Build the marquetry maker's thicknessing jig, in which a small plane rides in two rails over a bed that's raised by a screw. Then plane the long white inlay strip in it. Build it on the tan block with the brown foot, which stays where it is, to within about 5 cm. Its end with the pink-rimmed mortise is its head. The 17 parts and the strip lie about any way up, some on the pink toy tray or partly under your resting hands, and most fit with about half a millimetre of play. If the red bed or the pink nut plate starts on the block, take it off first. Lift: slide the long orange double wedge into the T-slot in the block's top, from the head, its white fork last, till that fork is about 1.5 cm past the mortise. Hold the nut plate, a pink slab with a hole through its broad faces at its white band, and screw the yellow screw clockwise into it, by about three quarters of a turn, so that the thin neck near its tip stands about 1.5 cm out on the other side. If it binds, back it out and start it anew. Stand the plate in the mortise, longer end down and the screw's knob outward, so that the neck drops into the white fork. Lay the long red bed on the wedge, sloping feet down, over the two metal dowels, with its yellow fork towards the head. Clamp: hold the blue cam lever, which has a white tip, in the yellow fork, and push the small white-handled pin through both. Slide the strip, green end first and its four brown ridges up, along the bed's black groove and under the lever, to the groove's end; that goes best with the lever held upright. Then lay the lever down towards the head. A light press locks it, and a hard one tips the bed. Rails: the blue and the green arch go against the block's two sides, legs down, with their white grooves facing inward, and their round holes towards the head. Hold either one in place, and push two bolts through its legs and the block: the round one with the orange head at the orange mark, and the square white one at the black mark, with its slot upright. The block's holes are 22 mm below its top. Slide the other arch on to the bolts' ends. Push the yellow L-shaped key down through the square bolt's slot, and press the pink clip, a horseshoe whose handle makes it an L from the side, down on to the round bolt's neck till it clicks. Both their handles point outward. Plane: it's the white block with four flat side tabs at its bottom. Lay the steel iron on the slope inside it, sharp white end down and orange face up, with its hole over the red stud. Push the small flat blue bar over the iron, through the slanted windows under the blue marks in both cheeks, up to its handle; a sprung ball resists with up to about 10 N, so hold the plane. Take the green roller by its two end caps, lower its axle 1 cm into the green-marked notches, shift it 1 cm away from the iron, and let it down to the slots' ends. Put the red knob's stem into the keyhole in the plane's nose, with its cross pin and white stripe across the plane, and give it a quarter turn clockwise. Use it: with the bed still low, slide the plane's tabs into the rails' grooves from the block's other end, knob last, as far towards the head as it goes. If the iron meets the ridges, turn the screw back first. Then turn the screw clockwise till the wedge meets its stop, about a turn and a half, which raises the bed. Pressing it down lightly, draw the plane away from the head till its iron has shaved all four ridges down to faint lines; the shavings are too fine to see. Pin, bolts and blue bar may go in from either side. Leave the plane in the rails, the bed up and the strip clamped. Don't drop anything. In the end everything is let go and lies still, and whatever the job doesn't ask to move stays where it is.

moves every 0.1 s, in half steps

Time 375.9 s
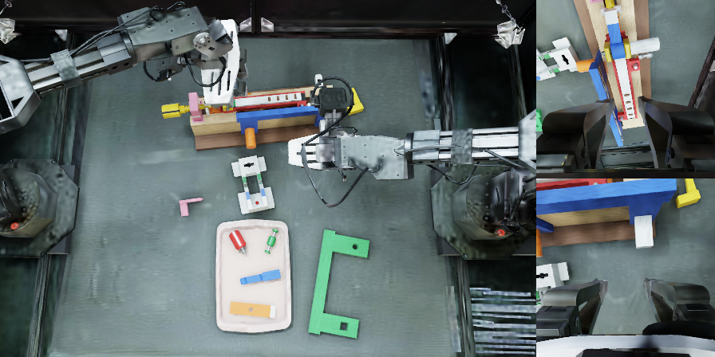C575 R524724322494595530400495496039 L486704352524597506495507400025

R473496415488506504500 L418474538507524511500
R478500440492504502500 L438484525504516509500
R484506438490506501500 L437486522504514509500
R485506429489508503500 L431486521504518512500
R487508414487506502500 L418482527506522513500
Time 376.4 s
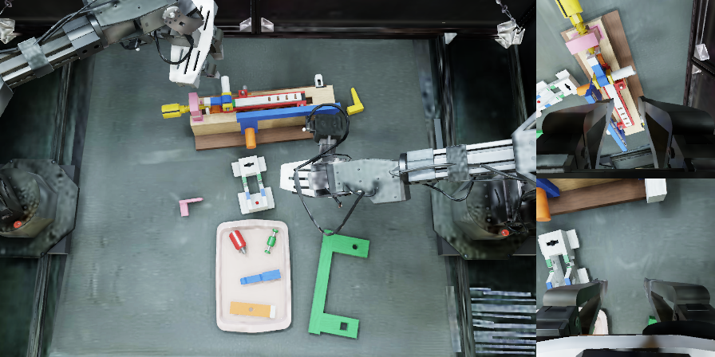C575 R520725308492597523400491502039 L474698358521597507479512403025

R490506435491502499500 L437490522504514509500
R492508436491504499500 L445494518502512508500
R494510430491508499500 L446496511501514510500
R494512414488506500500 L439496512502516513500
R498510435491502499500 L450500509501510510500
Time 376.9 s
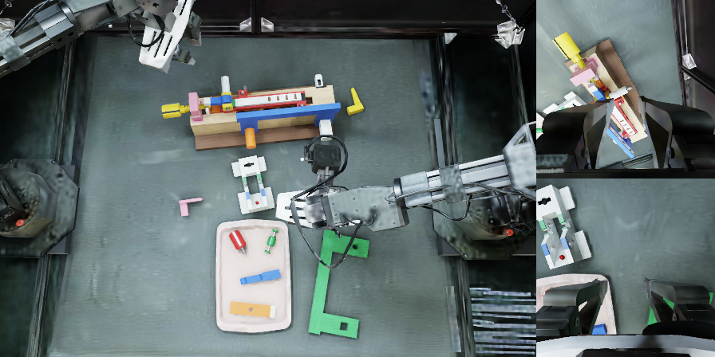C575 R519726293493598516401491506039 L464695363519598509467515407025

R501510437490504496500 L456500506499508509500
R503512431490506496500 L460504504499510509500
R506516414488506497500 L455502505499512509500
R505512435492504498500 L463504503500506507500
R507512436492504498500 L462504505500506507500
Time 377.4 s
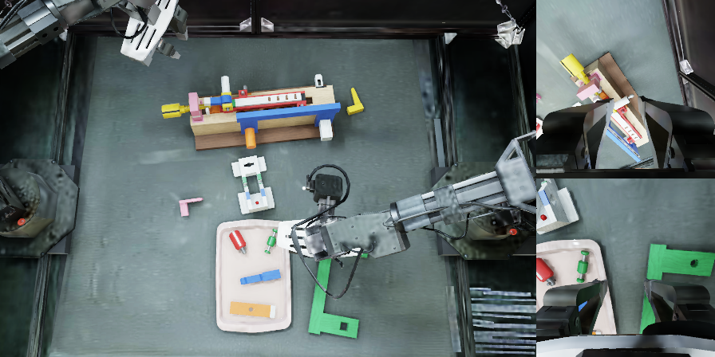C575 R520729279495599510401493511039 L458693365518598509461516409025

R511516429490506496500 L461504502499510509500
R515520415489506495500 L455502505499512509500
R511514436493504496500 L463506503499506509500
R513514437493504496500 L460506504499508509500
R516516432491506495500 L457506502499510509500
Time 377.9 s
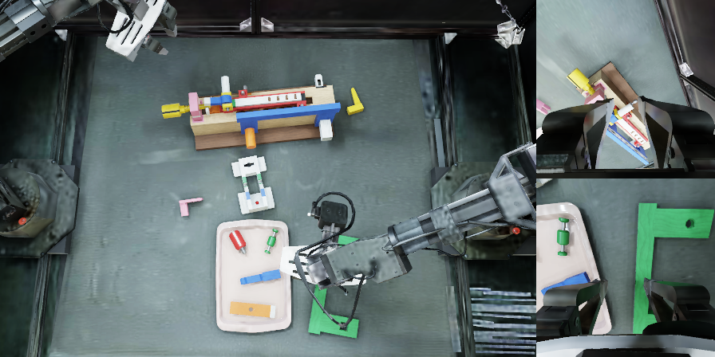C575 R522732265497600505401497516039 L452692366516598510453516413025

R520520430491504495500 L454504502499510509500
R521518435493504496500 L447506502498512511500
R519516443493504496500 L442506502498516511500
R511510462496504495500 L437506503500516512500
R506506478 L437506503500514512500
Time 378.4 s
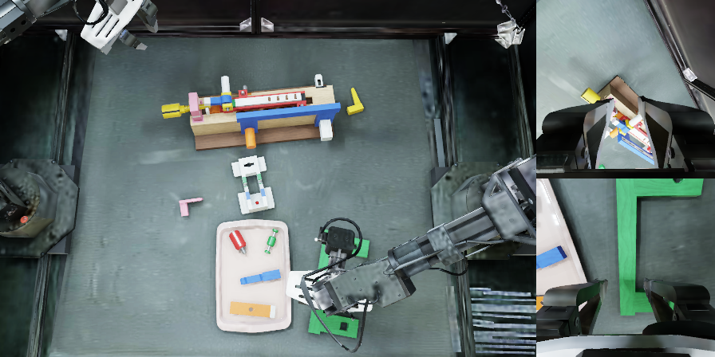C575 R525735255500600500402500519039 L443690368514599510443516419025

R501502491 L437508499498516511500
R503502495 L438508497498516511500
R501500494 L438508497498516511500
R501500494 L442512495498516511500
R501500494 L442512495497516512500
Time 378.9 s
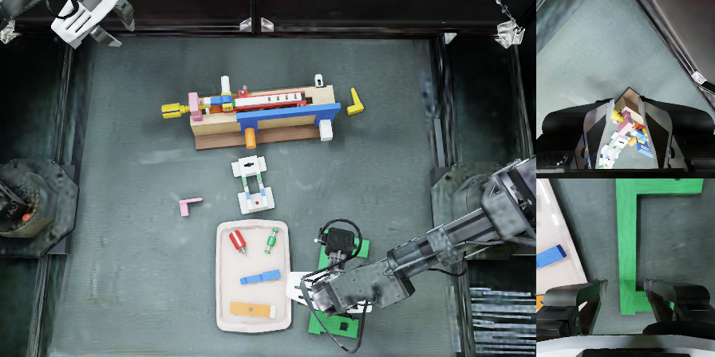C575 R525735254500600500402500519039 L432690368511599510432515428025

R503500495 L443514493497514512500
R503500495 L459514494496508510500
R502500497 L462514493495508509500
R502500497 L465514492495510509500
R500500496 L463514491495508509500
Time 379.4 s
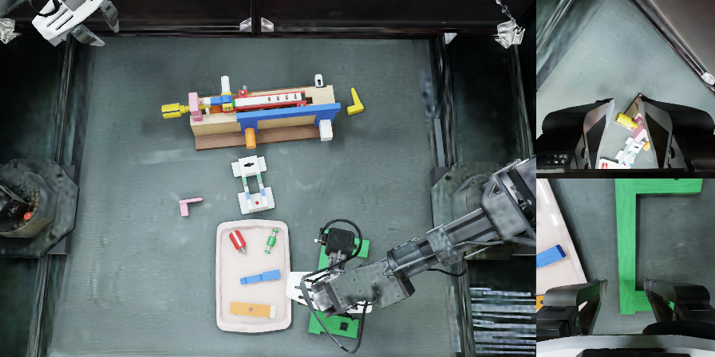C575 R525735254500600500402500519039 L425690368509599510426514434025

R500500496 L472514492496506507500
R502502497 L474514493496504507500
R502502497 L474514493496506507500
R502502497 L472516492496506507500
R502502497 L472514492496506507500
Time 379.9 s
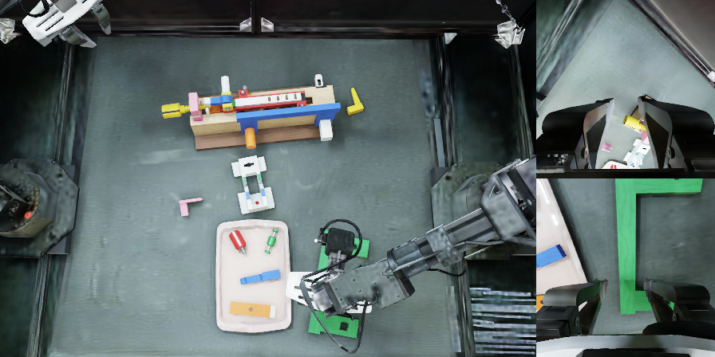C575 R525735254500600500402500520039 L422690367508599510423513438025

R502502497 L475516491495506509500
R502500497 L480514495496502507500
L485514493494500506500
L487514494494500506500
L489514495494500506500
L489512495495500504500
L489514495494500506500
L490514494494500506500
L490514494494500506500
L490512494495500504500
L490512494495500504500
L490514494494500506500
L489514495494500506500
L489514495494500506500
R500516500 L490514496494500506500
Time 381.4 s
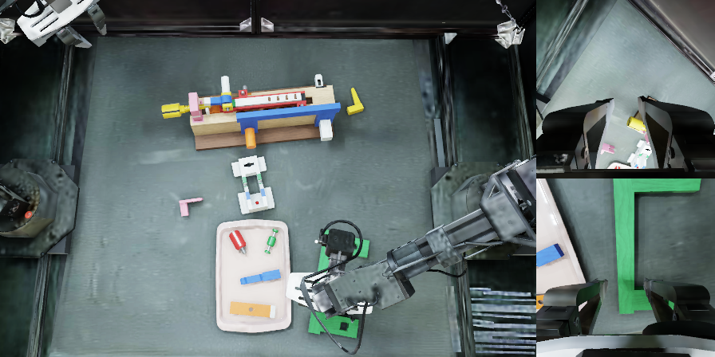C575 R526736254501600500402501520039 L420690367508599510422513439025

R500528500 L490514496494500506500
R500534500502500501500 L490514496494500506500
R505528503 L490514496495500504500
R507526504 L490514496495500504500
R506526506 L491514495495500504500
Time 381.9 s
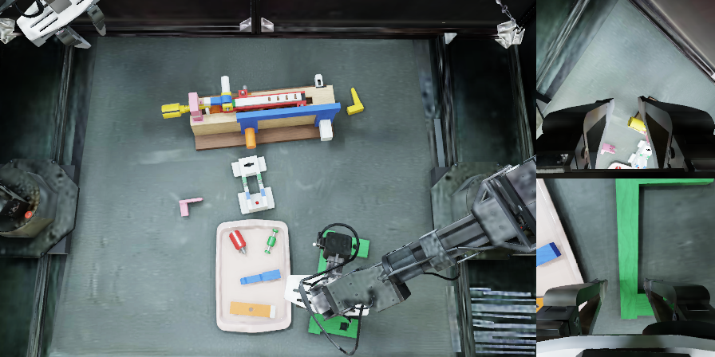C575 R525740253499600500402499519039 L420690367508599510422512439025

R507526507 L493512496495502504500
R507526507 L493512496495502504500
R506524506 L493512496495500504500
R507522507 L495512497495500504500
R507516507 L495512497495500504500
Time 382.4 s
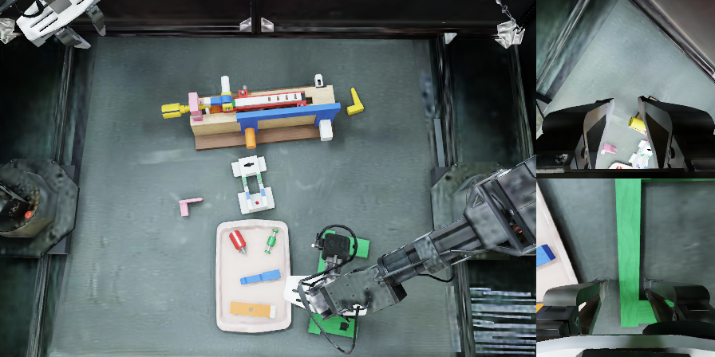C575 R525744253499600500402499519039 L419690367507599510421512439025

R509512505 L495512497495500504500
R507510507 L494512499
R507508507 L494512499
R507508507 L494512499
R507508507 L494512499
R509508505 L494512499
R509508505 L495510497
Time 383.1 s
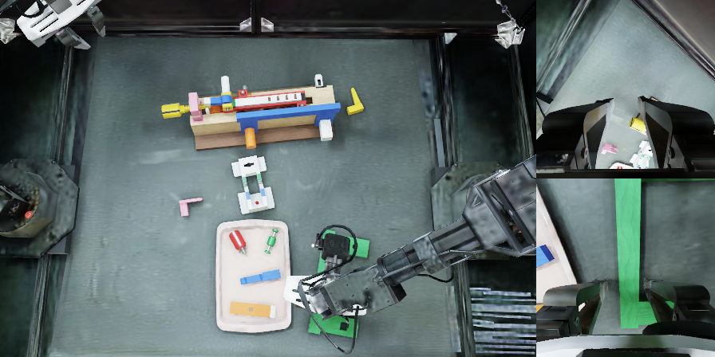C575 R525744253499600500402499519039 L419691367507599509422511439025

R507508507 L497506498
R504504505 L498504499
R503502502 L498504499
hold
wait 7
R502502501500500500460
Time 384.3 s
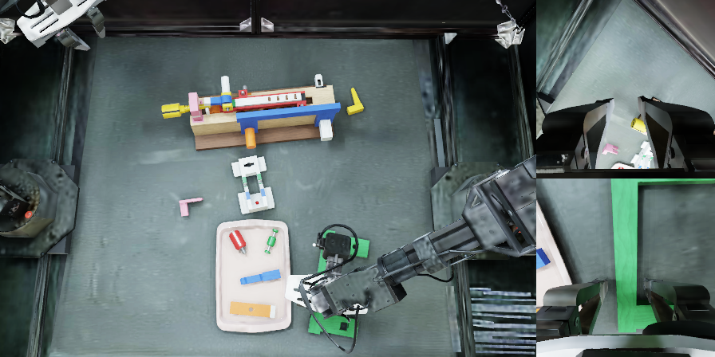C575 R526745254500600501402500519032 L419692367506600508421510439025

R500500500500500500460
R500500500500500500475
R500500500500500500478
R500500500500500500478
R500500500500500500478
R500478500 L525496494505500496500
R498454499 L551492487511502493500
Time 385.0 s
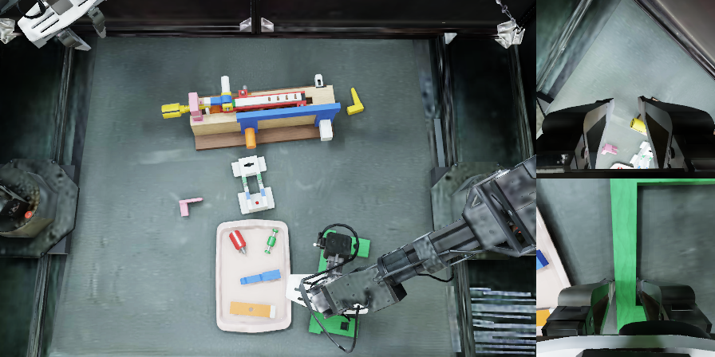C575 R527744254502600501402501519023 L420692366506599509422511438025

R489440503493494503490 L572484471515506488500
R473430502486490508490 L578476461518508485500
R465430507483490508490 L576470457518506483500
R470446507486496508490 L551478470512504488500
R464448508485494509490 L550476465510504487500
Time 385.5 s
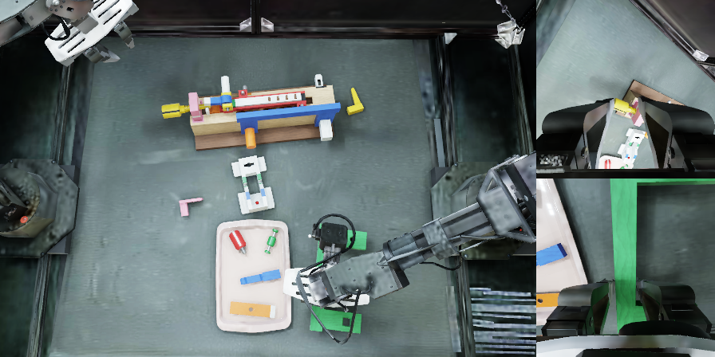C575 R525736255501600495401502513023 L434688360516597519421524443025

R460444508482488515490 L550472458512504484500
R451436515479484515490 L562466444514508481500
R459444513482490515490 L549472455509508485500
R458444514483492516490 L546474453508506484500
R457442513481488519490 L546474448507506481500
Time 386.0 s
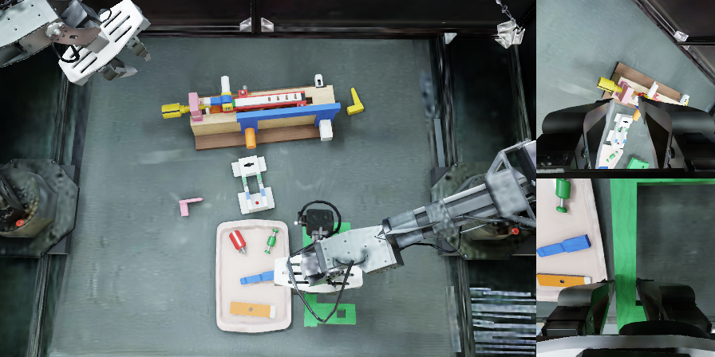C575 R519728258497598483400497502023 L444683350527593524423536447025

R452436517480486521490 L556472436509508477500
R457444516484490518490 L543478449506508483500
R456442518486490522490 L544482447504508482500
R455440519487488525490 L545484443504508479500
R449434525485488528490 L553482429503510476500
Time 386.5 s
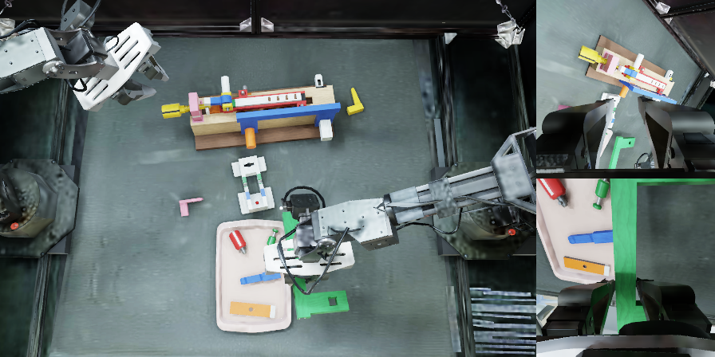C575 R513721262489595472401486491023 L454680339541587526427549452025

R457444520488492523490 L542486444503508480500
R458442523490494524490 L544492445500508481500
R455438527489490529490 L547496442499510478500
R450434532489490533490 L553500429499512478500
R457442528490494527490 L542498444499510483500
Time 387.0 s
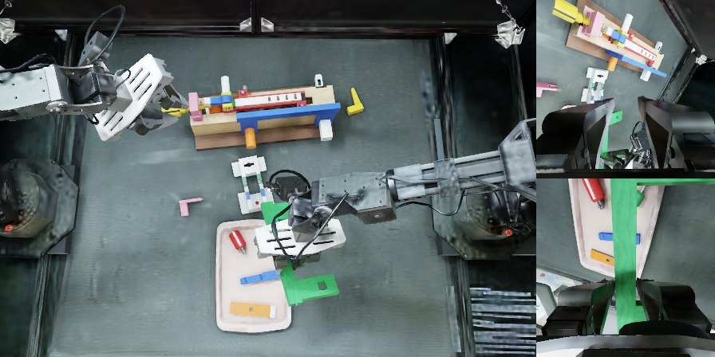C575 R506714267479591464405472485023 L464679326555580523433559455025

R459442529493494526490 L540504443499510483500
R459438531494492529490 L543510442495510481500
R455432538495490535490 L550516430494514480500
R460440534497496528490 L539514444495512485500
R461438537497496531490 L538520441494510487500
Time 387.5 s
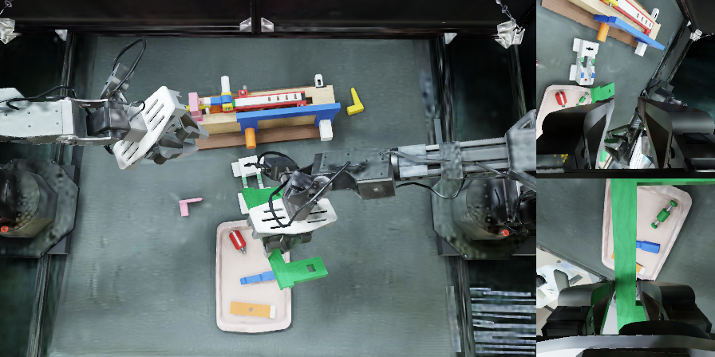C575 R500708273469586459411458480023 L473682315566573516438565457025

R459436543500492535490 L541526438492510486500
R457430551500494538490 L542530432492514486500
R459432555500496538490 L535526444495512490500
R462432550501496536490 L523520458495508492500
R467438546502498532490 L517514468497506493500
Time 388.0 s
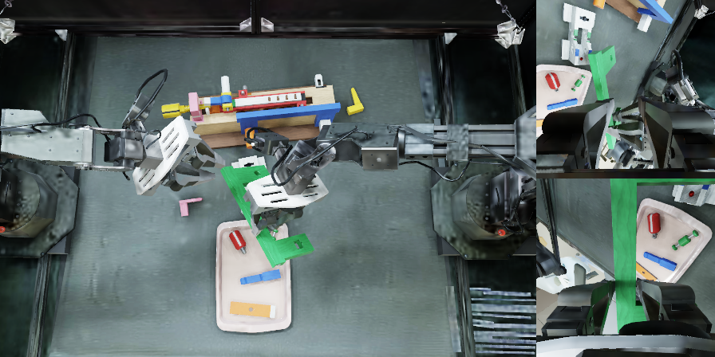C575 R495701282455578457423442474023 L479687305572569509440568458025

R472444537502498527490 L513510475499504494500
R477450530502500523490 L510508480
R478452524502500523490 L507504485
R481454523504500521490 L505500489
R483456524505500519490 L502500489
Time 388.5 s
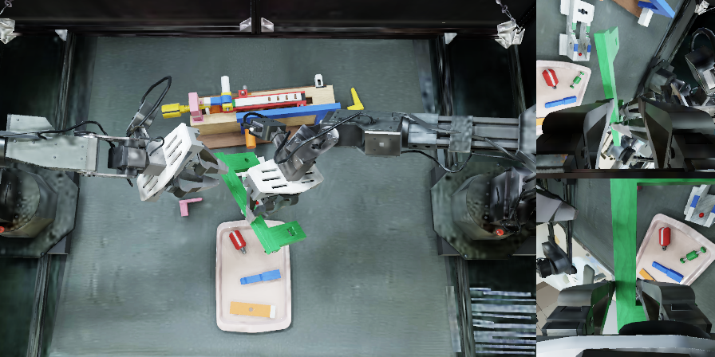C575 R492697287449574457429435472023 L480689303573567508441569458025

R485458524503500518490 L502500492
R485458524503500518490 L504500490
R485458524503502518490 L504500490
R486462519502502515490 L501500491
R490466513502502513490 L501500491
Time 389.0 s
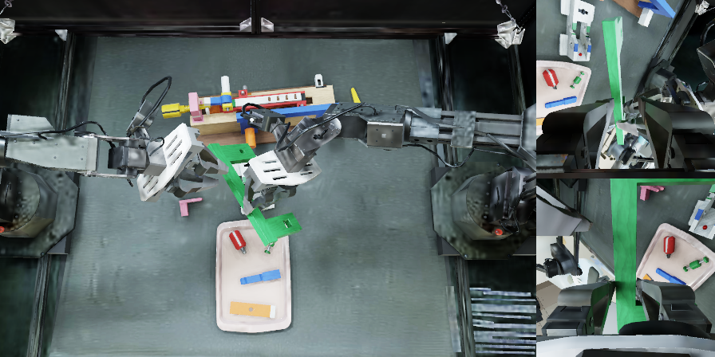C575 R491695290445572458433432471023 L480689303573568508441569458025

R491468511503500511490 L504498490
R492470509503500511490 L504496490
R492470509501502510490 L502496492
R492470509502502508490 L502496492
R494470510502502508490 L502496492
